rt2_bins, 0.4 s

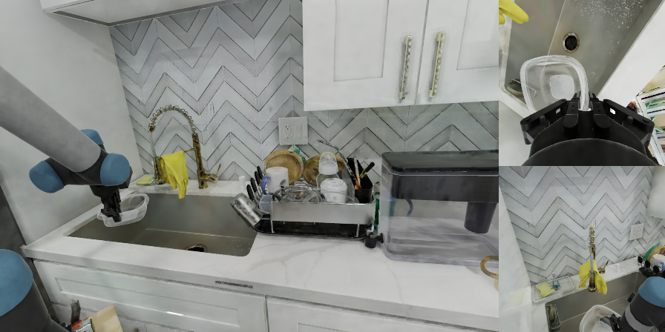R 218 397 82, 9 22 -97, -38 -89 -24, 16. Camera 176 -480 464, 54 78 -32, 81 -59 -9

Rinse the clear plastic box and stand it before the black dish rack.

0 128 127 128 128 128 128 255
